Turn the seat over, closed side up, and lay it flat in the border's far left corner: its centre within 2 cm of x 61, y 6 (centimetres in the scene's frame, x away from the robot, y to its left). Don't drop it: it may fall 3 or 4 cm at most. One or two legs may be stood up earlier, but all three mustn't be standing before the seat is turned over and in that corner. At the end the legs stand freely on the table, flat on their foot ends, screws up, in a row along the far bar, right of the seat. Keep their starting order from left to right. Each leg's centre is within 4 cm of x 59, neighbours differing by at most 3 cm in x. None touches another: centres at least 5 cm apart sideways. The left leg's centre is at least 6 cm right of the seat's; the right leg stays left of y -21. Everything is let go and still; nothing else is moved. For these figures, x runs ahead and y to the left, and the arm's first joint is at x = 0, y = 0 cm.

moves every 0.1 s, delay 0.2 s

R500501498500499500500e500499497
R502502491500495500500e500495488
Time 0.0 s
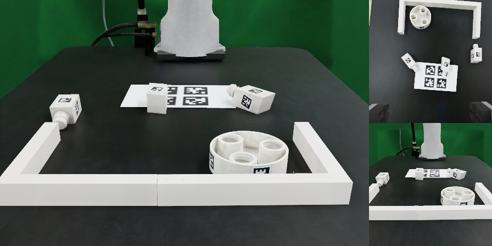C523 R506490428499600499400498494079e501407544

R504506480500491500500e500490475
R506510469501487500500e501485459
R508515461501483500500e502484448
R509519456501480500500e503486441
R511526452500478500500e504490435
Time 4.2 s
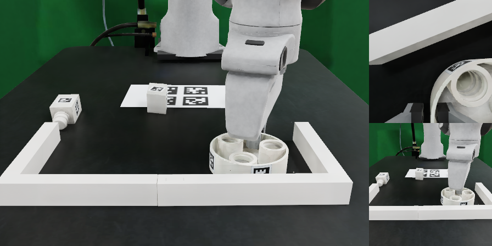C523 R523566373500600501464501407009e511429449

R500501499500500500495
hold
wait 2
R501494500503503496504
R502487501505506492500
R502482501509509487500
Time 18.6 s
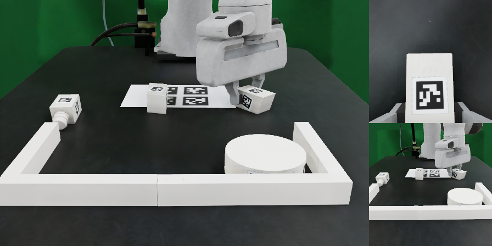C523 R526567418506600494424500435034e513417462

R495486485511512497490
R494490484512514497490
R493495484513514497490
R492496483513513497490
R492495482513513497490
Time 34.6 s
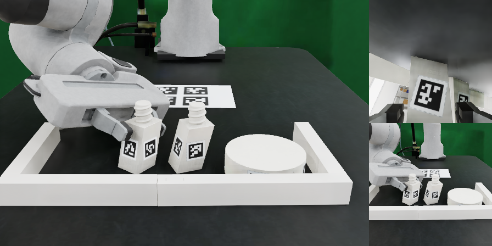C523 R485558364568533435560527576050e472437449

R490494509500489504500
R487492510500484506500
R488492509500482507500
R489494509501480507500
R489493507501481507500
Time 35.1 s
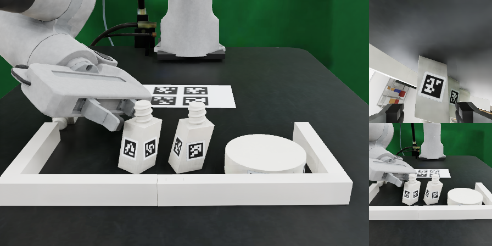C523 R482557367574536443548531582051e472436450

R489493508500481507509
R488494508500481507509
R488494509501481507508
R487494508501481507500
R488495508500481507500
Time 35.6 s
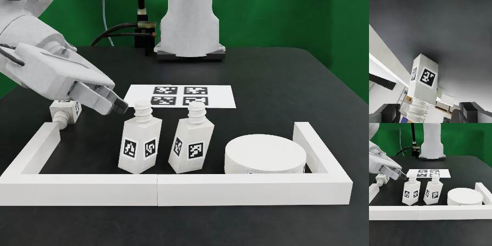C523 R476553371584547471513535593058e472436450

R487495508500481507500
R487496509500481507500
R487495509501481508500
R487496509501481508500
R487496509500481507500e500503498
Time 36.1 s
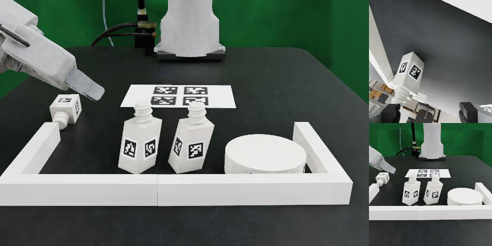C523 R469550376581558502473535590058e474437449

R486497509500481507500e500503498
R485497510500481507500
R486497510500481507500
R487498509500481508500
R486500510500482508500
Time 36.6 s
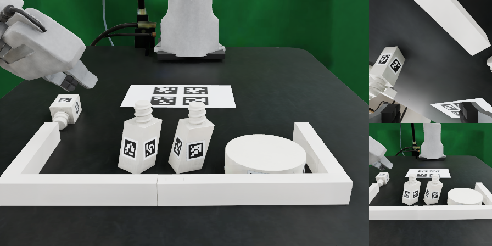C523 R462547381568568527441530575058e475437448

R486501511500482508500
R486501512500481508500
R487502512500481508500
R489504512500481508500
R489507512500481508500
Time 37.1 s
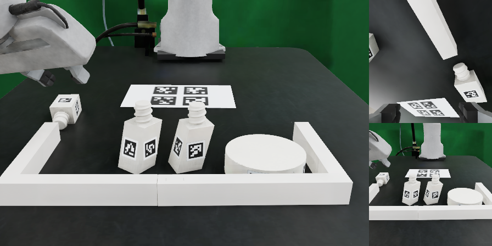C523 R455548386546576546416521550058e479437447

R490509512499481508500
R492509512499482508500
R494509511499483507500
R495508509500486506500
R496507506500489505500
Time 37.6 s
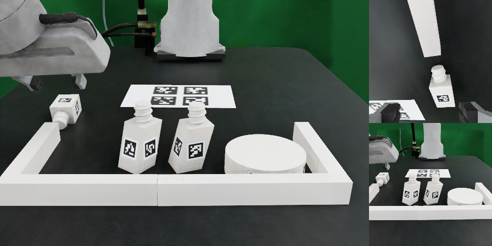C523 R451552392518581556402509518058e484435447

R497503504500494503500
R498503503499495503500
R498503503500494503500
R499506504500493503500
R499506504500494503500
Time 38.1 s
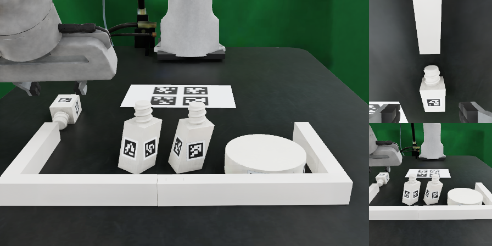C523 R449555395504582558400503503058e487434447

R497504503499496502500
R498502502
hold
hold
hold
